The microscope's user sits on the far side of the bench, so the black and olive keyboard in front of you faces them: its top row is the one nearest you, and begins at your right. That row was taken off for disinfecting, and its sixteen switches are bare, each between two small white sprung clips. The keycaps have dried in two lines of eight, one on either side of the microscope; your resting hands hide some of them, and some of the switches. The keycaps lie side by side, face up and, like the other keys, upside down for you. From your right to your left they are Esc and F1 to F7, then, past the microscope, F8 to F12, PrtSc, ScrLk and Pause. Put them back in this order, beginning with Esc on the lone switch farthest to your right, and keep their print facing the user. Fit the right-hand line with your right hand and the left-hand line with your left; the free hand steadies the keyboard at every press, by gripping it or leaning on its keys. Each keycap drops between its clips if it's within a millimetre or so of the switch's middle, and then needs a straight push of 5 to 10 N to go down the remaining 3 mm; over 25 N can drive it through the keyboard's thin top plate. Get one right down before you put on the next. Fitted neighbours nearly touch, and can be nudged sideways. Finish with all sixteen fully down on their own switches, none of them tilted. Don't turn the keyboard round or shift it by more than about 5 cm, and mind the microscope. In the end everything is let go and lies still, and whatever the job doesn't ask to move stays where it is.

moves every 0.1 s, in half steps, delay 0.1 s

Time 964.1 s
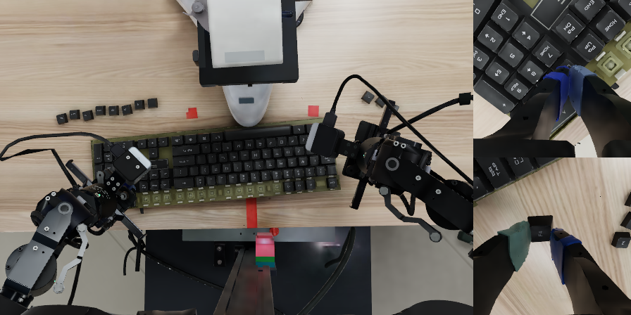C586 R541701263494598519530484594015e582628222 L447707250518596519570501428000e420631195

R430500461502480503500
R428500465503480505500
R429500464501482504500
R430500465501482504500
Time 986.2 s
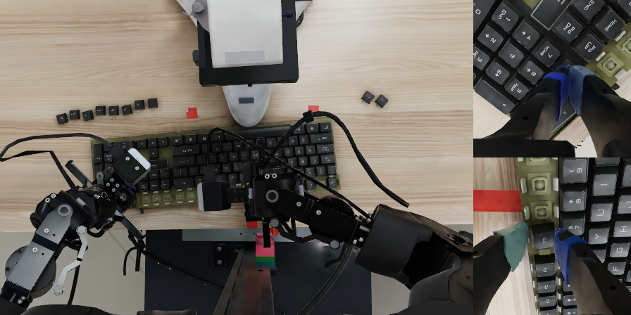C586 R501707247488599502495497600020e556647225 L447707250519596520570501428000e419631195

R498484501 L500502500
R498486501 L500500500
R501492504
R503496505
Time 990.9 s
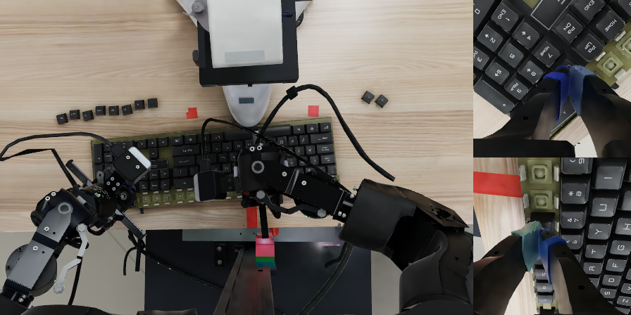C586 R503706247500599489492511599000e552646232 L447707250519596519570501428000e420632195

R530472511501502502526
R553478524504508502526
R570488535510522500519e567472498
R564490534514532503500e565472489
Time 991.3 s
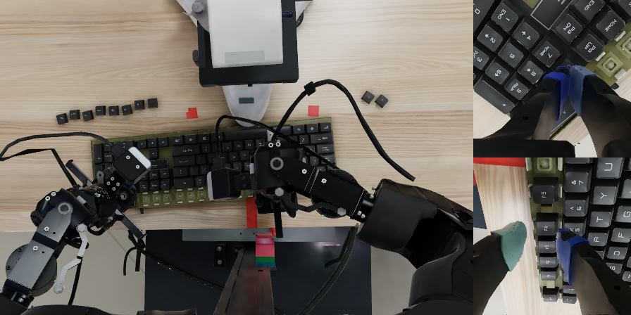C586 R510703249500599489496511599024e558644232 L447707250519596519570501428000e420632195

R565492531517536503500
R565494528517536503500
R565494528514536503500
R564494529514536503500
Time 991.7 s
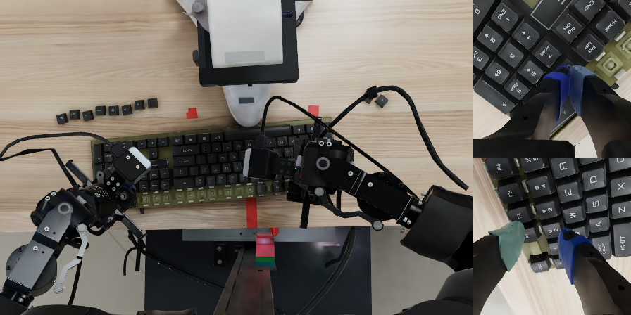C586 R522703254496600499519502598026e569639228 L447707250519596519570501428000e420632195

R566494533515538504500
R566496533515536504500
R564496537514536503500
R560496539514536503500
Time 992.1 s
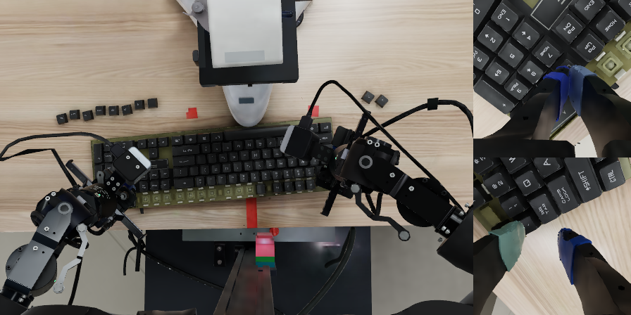C586 R535702261494599511545493589026e577633223 L447707250519596519570501428000e420632195

R559496544514538503500
R560498549514538500500
R552498554516538502500
R547498558514538503500
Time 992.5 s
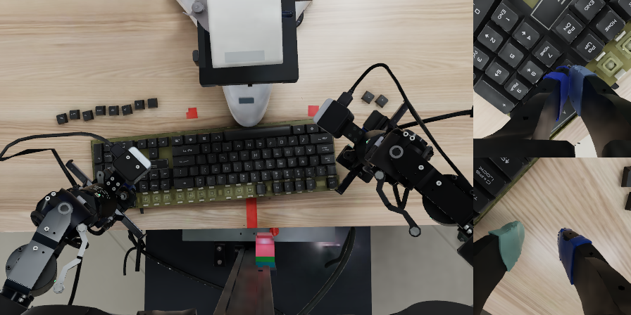C586 R545702270496597522565486574026e579631221 L447707250519596519570501428000e420632195

R544500562514538503500
R536500560514536503500
R518498544509524503500
R514502534504510502500
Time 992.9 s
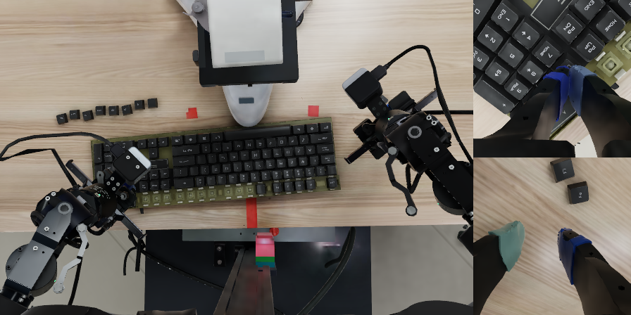C586 R552704279501596529580482557026e578632222 L447707250519596519570501428000e420632195

R515506533
R515506533
R512504528503504501500
R506502523
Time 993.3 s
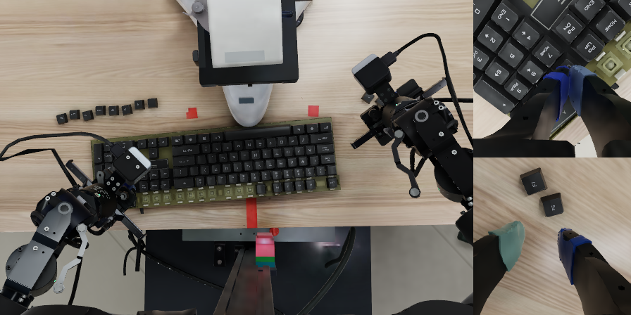C586 R555705283501596530581482556026e577633224 L447707250519596519570501428000e420632195

R504502519
R503498515
R500502510500494500500
R497508507498490501500
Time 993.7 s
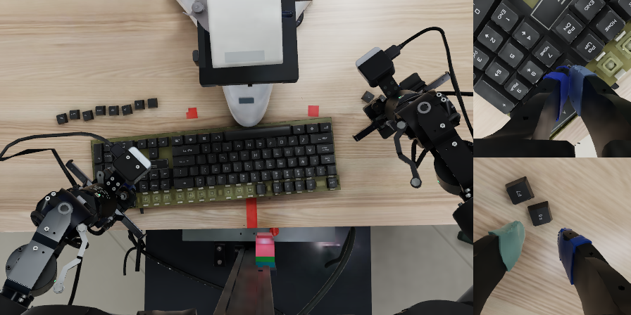C586 R556706286501595530581482556026e576634225 L447707250519596519570501428000e420632195

R498510504496488501500
R498508501496490501500
R499502506
R496498505
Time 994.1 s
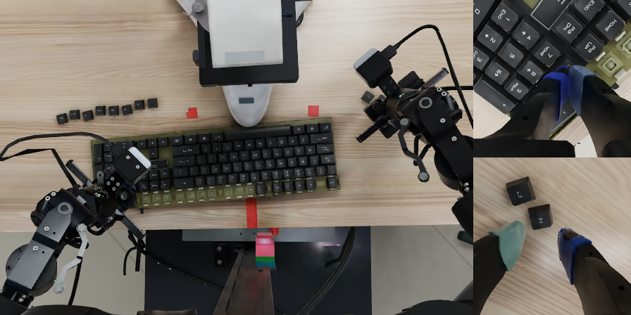C586 R556709286499596527577484561026e575634227 L447707250519596519570501428000e420632195

R496496505
R495496503
R495496503
R495496503
R498496504
R498498504
hold
